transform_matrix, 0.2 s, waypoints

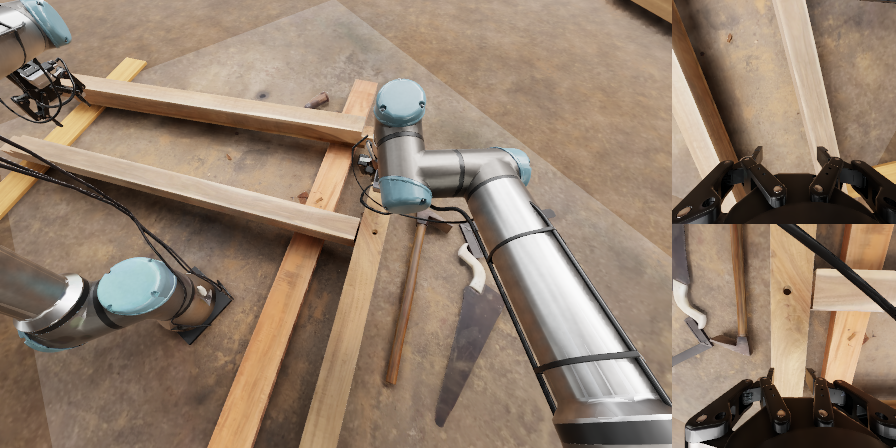R 553 182 180, 24 6 -97, -38 92 -4, 54. L 172 1002 204, 2 6 -100, -99 -12 -2, 88. Camera 153 30 761, 34 27 -90, 62 -79 0
right matrix: -0.891 -0.383 0.245 0.553 -0.380 0.923 0.065 0.182 -0.251 -0.035 -0.967 0.180; gripper: 0.054
left matrix: 0.118 -0.993 0.016 0.172 -0.991 -0.117 0.061 1.002 -0.058 -0.023 -0.998 0.204; gripper: 0.088

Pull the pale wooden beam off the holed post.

right matrix: -0.891 -0.383 0.245 0.553 -0.379 0.923 0.065 0.182 -0.251 -0.035 -0.967 0.180; gripper: 0.055
left matrix: 0.333 -0.943 0.003 0.079 -0.943 -0.333 0.006 1.041 -0.005 -0.005 -1.000 0.156
